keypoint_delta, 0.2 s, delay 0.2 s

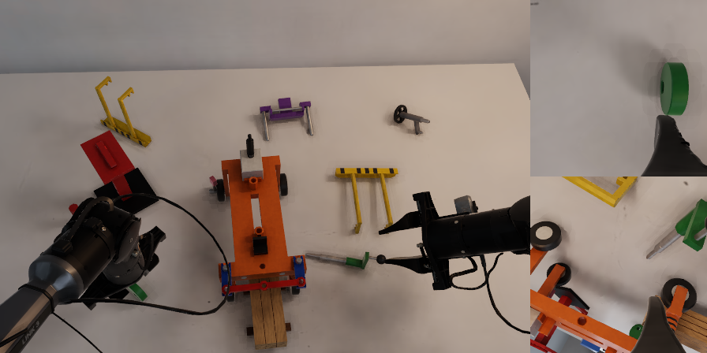R 201 704 317, -66 72 19, 17 40 -90, 39. L -210 720 268, -11 99 10, 64 0 77, 35. Camera 813, 0 84 54, 100 0 0

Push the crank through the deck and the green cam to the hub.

R503514510518523489493493488 L500500500503500504498500497
